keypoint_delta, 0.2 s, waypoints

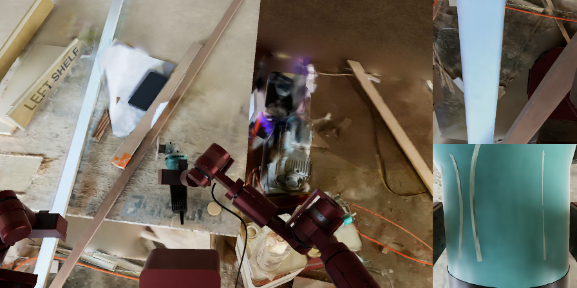R -111 1130 484, -26 88 38, 96 26 7, 63. L -463 1099 287, -1 100 -2, 100 1 1, 74. Camera 1180, 1 88 47, 100 -1 0

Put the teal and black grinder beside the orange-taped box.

R500504500539511503461490497
